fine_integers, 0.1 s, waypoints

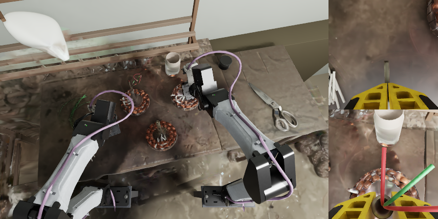R 427 -92 173, 65 25 -71, 36 -93 0, 16. L 261 243 114, 36 20 -91, 36 -93 -6, 1. Camera 19 3 867, 39 0 -92, 0 -100 -1
42717,-9227,17346,-27448,-5085,-11218,1595,26097,24291,11354,-29027,-5262,-6019,59

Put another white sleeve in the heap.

42936,-9056,16778,-27215,-4973,-11669,0,23395,28013,9747,-29412,-5248,-6600,0
